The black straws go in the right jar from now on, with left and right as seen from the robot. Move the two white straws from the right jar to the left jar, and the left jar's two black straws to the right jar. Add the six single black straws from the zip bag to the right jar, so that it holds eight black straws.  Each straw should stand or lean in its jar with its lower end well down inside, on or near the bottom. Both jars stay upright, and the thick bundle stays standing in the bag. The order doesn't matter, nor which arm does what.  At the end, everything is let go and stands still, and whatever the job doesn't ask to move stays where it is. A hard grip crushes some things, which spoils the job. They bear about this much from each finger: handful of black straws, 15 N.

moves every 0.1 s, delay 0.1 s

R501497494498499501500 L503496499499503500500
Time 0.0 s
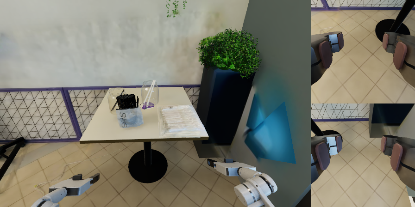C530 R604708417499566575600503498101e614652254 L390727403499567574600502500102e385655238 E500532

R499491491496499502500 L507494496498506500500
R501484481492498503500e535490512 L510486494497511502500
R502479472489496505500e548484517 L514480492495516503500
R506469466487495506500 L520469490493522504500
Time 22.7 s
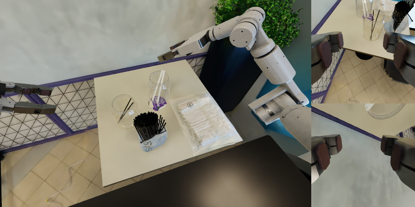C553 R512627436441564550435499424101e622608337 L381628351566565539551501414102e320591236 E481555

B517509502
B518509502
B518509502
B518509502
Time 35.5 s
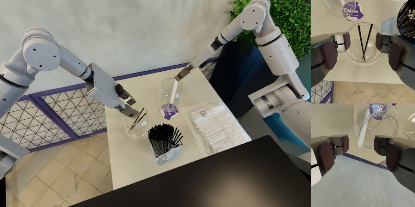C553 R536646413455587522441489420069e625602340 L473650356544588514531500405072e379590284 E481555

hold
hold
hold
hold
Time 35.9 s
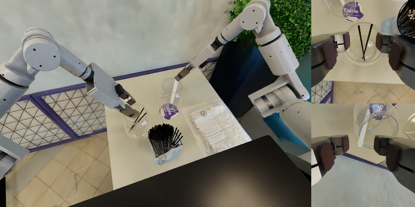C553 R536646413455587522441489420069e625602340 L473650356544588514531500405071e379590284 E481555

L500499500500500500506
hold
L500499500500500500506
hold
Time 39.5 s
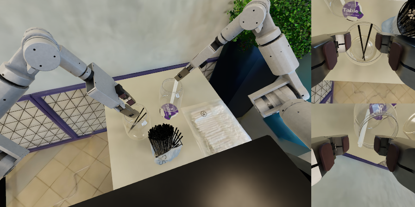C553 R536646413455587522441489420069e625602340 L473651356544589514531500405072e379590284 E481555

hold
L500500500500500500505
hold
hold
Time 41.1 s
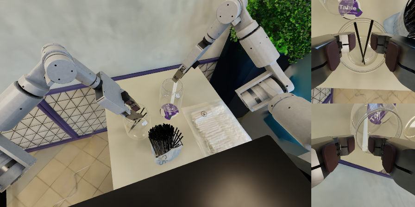C553 R532654414464592513438487422032e611598346 L478662356544588514529501404044e383597282 E481555

R498500499500500501494 L504506501
R500500499500500500489 L503505501500500500495e508506498
L502505500500500500495e507507498
L503506500499500499494
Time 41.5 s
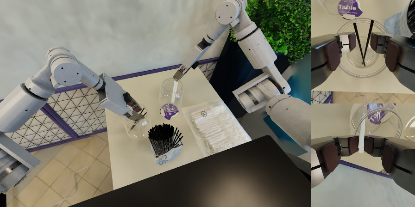C553 R531654414464592513438487422018e609600345 L479665356544588514529501404041e385599281 E481555

Re493503499 L501506500500500500494
Re492504499 L500505500500500500505
R498499499 L500505500
L500504500
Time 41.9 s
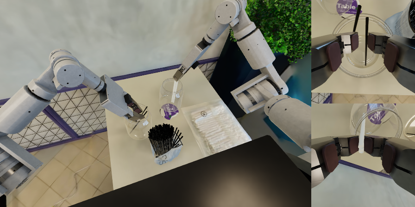C553 R531654414464592513438487422018e608601345 L480667356545588514529501404027e386600281 E481555

L500503499
L500501500500500500494
hold
Re494502499 L500500500500500500513
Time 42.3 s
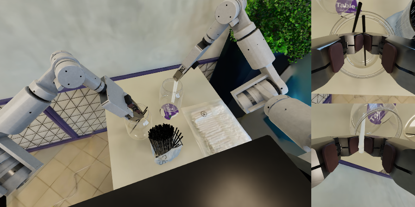C553 R531654414464592513438487422018e608601345 L480668356545588514529500404021e386601280 E481555

Re495502500
hold
hold
hold
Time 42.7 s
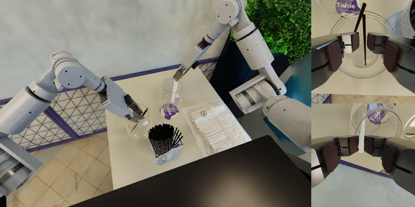C553 R531654414464592513438487422018e607601345 L480668356545588514529500404025e386601280 E481555

hold
hold
hold
hold
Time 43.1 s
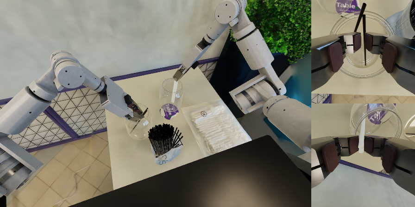C553 R531654414464592513438487422018e607601345 L480668356545588514529500404023e386601280 E481555

hold
hold
hold
hold
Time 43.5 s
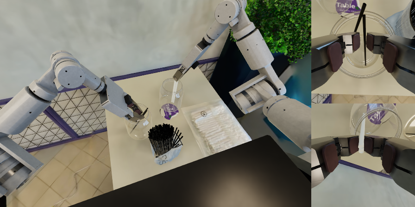C553 R531654414464592513438487422018e606601345 L480668356545588514529500404026e386601280 E481555

hold
hold
hold
hold
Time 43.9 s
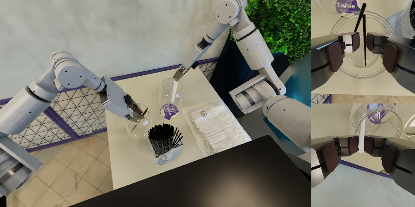C553 R531654414464592513438487422018e606601345 L480668356545588514529500404023e386601280 E481555

L500499500500500500505
hold
hold
L500500500500500500505
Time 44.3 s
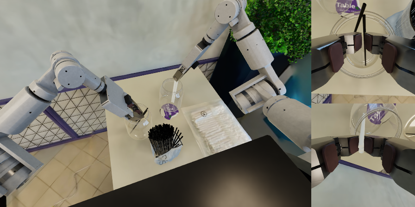C553 R531654414464592513438487422018e606601345 L480668356545588514529500404024e386601280 E481555

hold
hold
hold
hold
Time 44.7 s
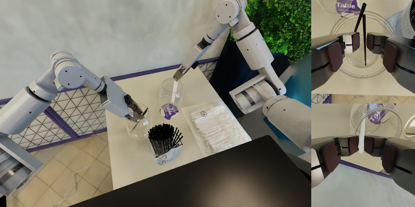C553 R531654414464592513438487422018e606601345 L480668356545588514529500404024e386601280 E481555

hold
hold
hold
hold
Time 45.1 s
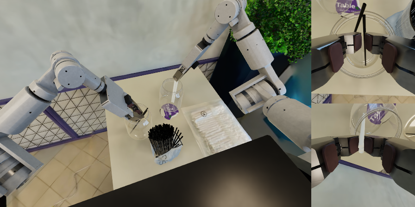C553 R531654414464592513438487422018e606601345 L480668356545588514529500404023e386601280 E481555

hold
hold
hold
hold
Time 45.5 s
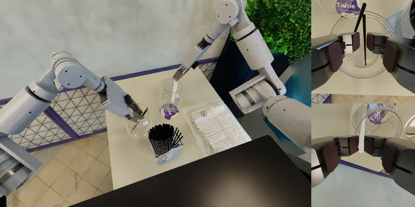C553 R531654414464592513438487422018e606601345 L480668356545588514529500404025e386601280 E481555

hold
L500500500500500500505
hold
hold
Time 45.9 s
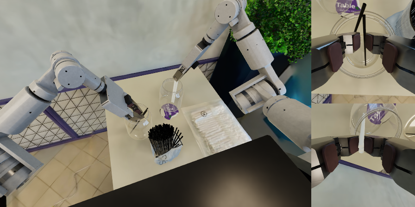C553 R531654414464592513438487422018e606601345 L480668356545588514529500404022e386601280 E481555

L500499500500500500505
hold
hold
hold
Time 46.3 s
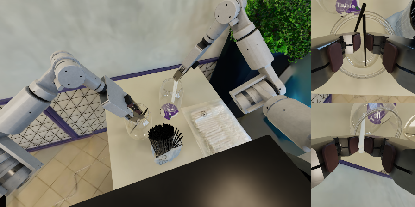C553 R531654414464592513438487422018e606601345 L480668356545588514529500404025e386601280 E481555

hold
hold
hold
hold
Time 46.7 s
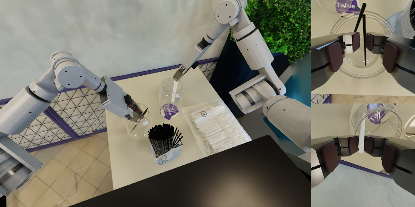C553 R531654414464592513438487422018e606601345 L480668356545588514529500404022e386601280 E481555

L500500500500500500505
hold
hold
hold
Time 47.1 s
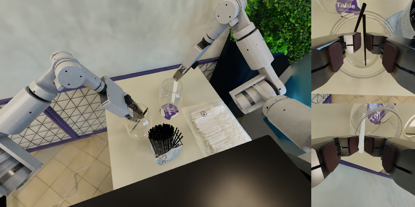C553 R531654414464592513438487422018e606601345 L480668356545588514529500404022e386601280 E481555

hold
hold
hold
hold
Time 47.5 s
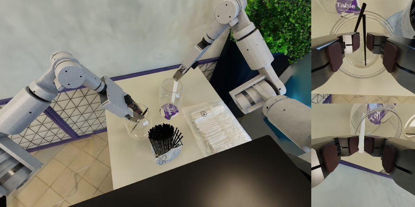C553 R531654414464592513438487422018e606601345 L480668356545588514529500404023e386601280 E481555

hold
hold
hold
L500499500500500500505
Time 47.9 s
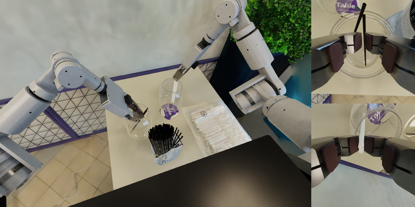C553 R531654414464592513438487422018e606601345 L480668356545588514529500404023e386601280 E481555

hold
hold
L500499500500500500505
hold
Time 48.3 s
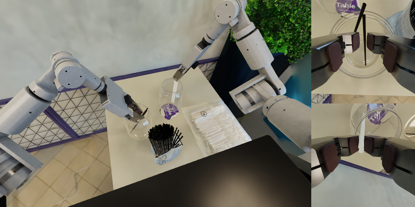C553 R531654414464592513438487422018e606601345 L480668356545588514529500404027e386601280 E481555

hold
hold
hold
hold
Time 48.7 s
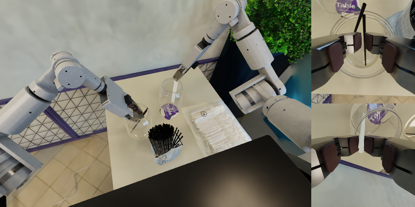C553 R531654414464592513438487422018e606601345 L480668356545588514529500404023e386601280 E481555

hold
hold
L500500500500500500505
hold
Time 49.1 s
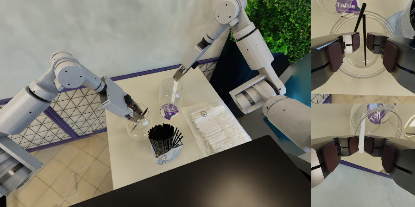C553 R531654414464592513438487422018e606601345 L480668356545588514529500404025e386601280 E481555

hold
L500499500500500500505
hold
hold
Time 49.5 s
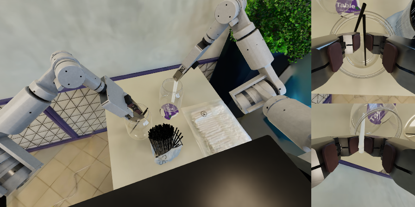C553 R531654414464592513438487422018e606601345 L480668356545588514529500404022e386601280 E481555

L500500500500500500505
hold
hold
hold
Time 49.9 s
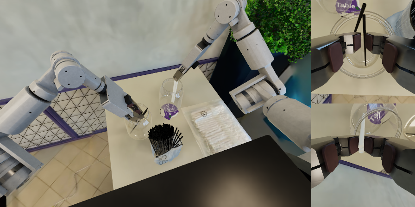C553 R531654414464592513438487422018e606601345 L480668356545588514529500404024e386601280 E481555

hold
hold
hold
hold
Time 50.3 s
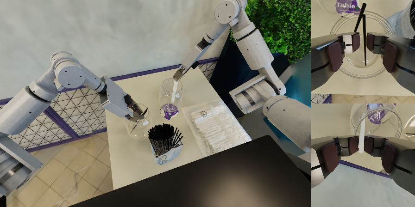C553 R531654414464592513438487422018e606601345 L480668356545588514529500404023e386601280 E481555

hold
hold
hold
L500500500500500500505
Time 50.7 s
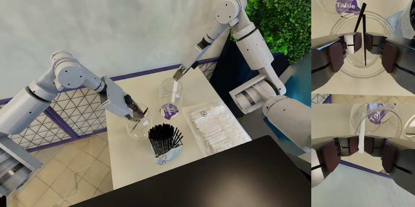C553 R531654414464592513438487422018e606601345 L480668356545588514529500404024e386601280 E481555

hold
hold
L500499501500500500505
L500499500
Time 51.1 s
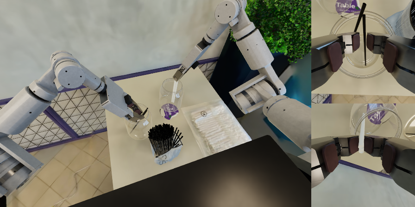C553 R531654414464592513438487422018e606601345 L480668356545588514529500404024e386601280 E481555

hold
hold
hold
hold
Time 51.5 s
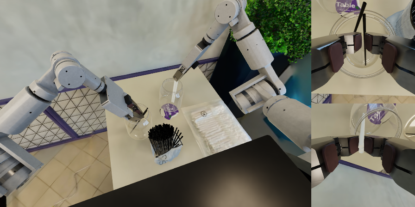C553 R531654414464592513438487422018e606601345 L480668356545588514529500404023e386601280 E481555

hold
hold
L500500501500500500505
R500498500 L500499500
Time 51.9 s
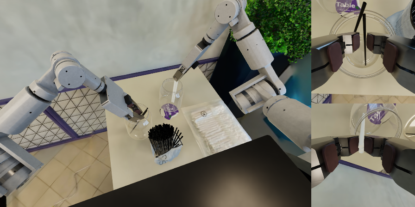C553 R531654414464592513438487422018e606601345 L479668356545588514529500404025e386601280 E481555

R500497500 L500497500
R500493500 L500493501500500500507
R500490499500499500500 L500490501
R499486495502498501500 L502485501502500497506
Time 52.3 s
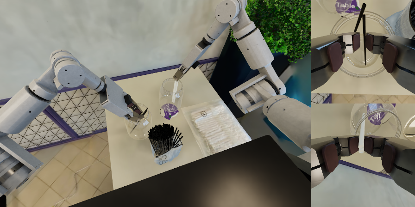C553 R531653414464592513439487422018e607601345 L479667356545589513528500404023e385600280 E481555

R500485491504497502500 L503480502503500495511
R500484486506495502500e503512493 L505478503506500492508
R501486482506494502500e504515490 L509477504509500488514
R498486479507493503500 L512481503512500485509
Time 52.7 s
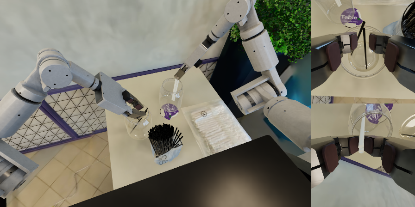C553 R531646409461591517443491418018e608604343 L482658357553583519528504404036e381604277 E481555

R499486478508493503500 L515484503514500483514
R501489481507494502500 L515492501514500483507
R501491485505495502500 L514497502514500484508
R501494490503497502500 L511503500510500488500
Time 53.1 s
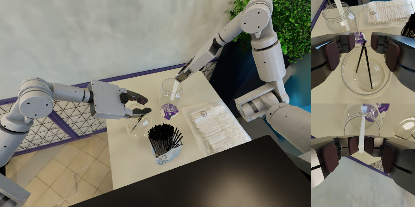C553 R530641401456587522452498412018e612609339 L489651359571561534530518406048e374621260 E481555

R501496494502498501500 L508505500507500492507
R500498497 L505504500504500496500
Re493503499 L503504499502500497506
Re493503499 L501502500
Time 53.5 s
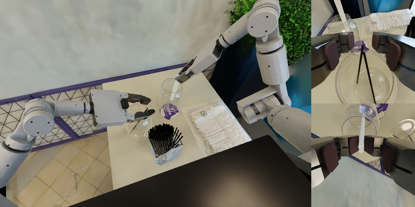C553 R531640399454586523454499411018e614611338 L493652359577550540532524408051e374630249 E481555

L499502500
hold
hold
L500500500500500500507
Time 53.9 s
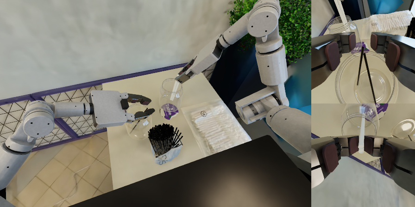C553 R531640399454586523454499411018e612611338 L493652359578548540532524408050e374631248 E481555

hold
hold
hold
hold
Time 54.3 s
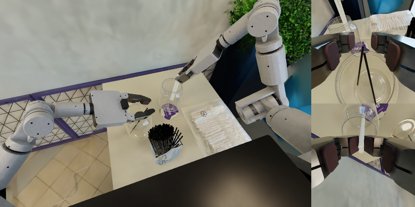C553 R531640399454586523454499411018e612611338 L493652359578548540532524408048e374631248 E481555

L500499500500500500507
hold
L500500500500500500505
hold
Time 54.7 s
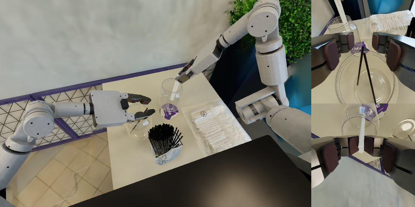C553 R531640399454586523454499411018e612611338 L493652360578548540532524408053e374631248 E481555

hold
L500499500500500500506
hold
L500500500500500500507
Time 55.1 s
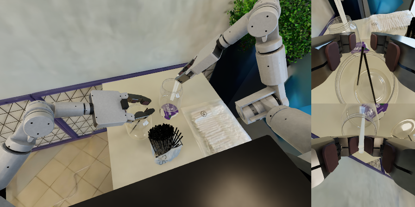C553 R531640399454586523454499411018e612611338 L493652360578548540532524408045e374631248 E481555

hold
hold
hold
hold
